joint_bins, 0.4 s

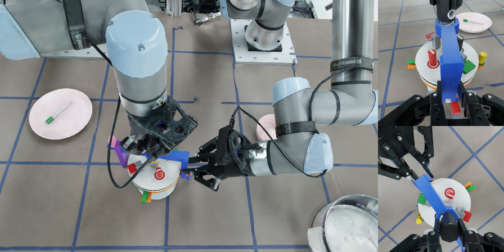R joints 108 -64 71 -98 -91 329, 605 -38 247, 0 0 -100, 75 -66 0, 30. L joints -88 -122 -91 -73 38 -250, 617 51 152, -13 -79 -60, -98 17 -1, 26. Camera 876 14 801, -50 5 -86, 1 100 5

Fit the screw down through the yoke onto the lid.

128 128 128 128 128 128 122 128 128 128 128 128 128 1
